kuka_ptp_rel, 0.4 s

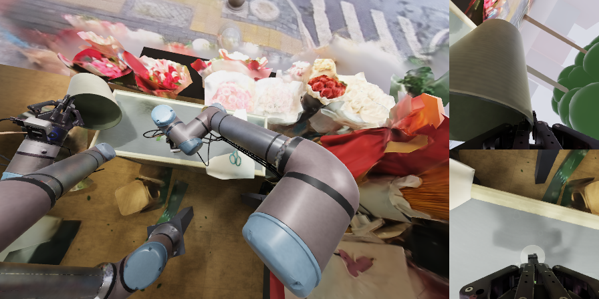R joints 123 -60 94 -123 -90 39, 463 153 46, -1 0 -100, 9 100 0, 1. L joints 111 -56 113 -239 -133 61, 621 487 297, 92 -38 2, 17 45 88, 6. Camera 205 46 773, 24 -16 -96, -22 -97 11

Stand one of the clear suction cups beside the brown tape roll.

R: GRIP(0.0)
L: GRIP(0.0)
